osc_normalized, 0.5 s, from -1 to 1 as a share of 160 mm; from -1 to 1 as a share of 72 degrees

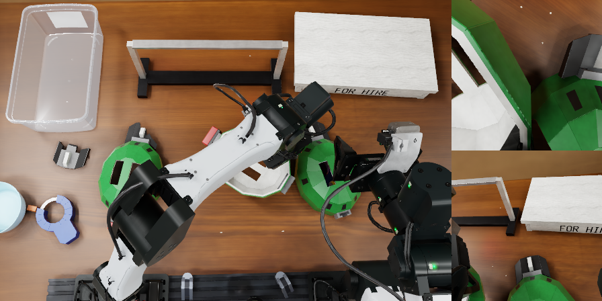R 256 -224 241, 89 14 -44, 8 -99 -15, 94. L 285 -101 107, 12 -19 -98, 48 -85 22, 6. Camera 30 32 894, 31 -1 -95, -2 -100 0

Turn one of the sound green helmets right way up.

[0.060, 0.341, 0.280, 0.298, 0.262, 0.131, 0.28, -0.218, 0.314, 0.540, -0.383, -0.249, -0.051, 1.00]
